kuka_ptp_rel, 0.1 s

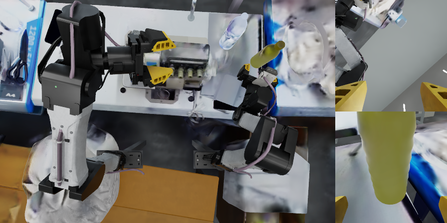R joints -23 105 25 63 0 0, 385 -387 385, 88 -38 -29, -40 -92 0, 94. L joints -13 94 118 -64 64 -94, 310 -6 751, 13 -95 -29, 68 -12 72, 56. Camera 161 -9 1166, 7 1 -100, 0 -100 -1

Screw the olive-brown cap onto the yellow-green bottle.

R: PTP_REL {A1 0.03, A2 2.61, A3 1.45, A4 2.10, A5 -0.18, A6 0.13}
L: GRIP(56.4)
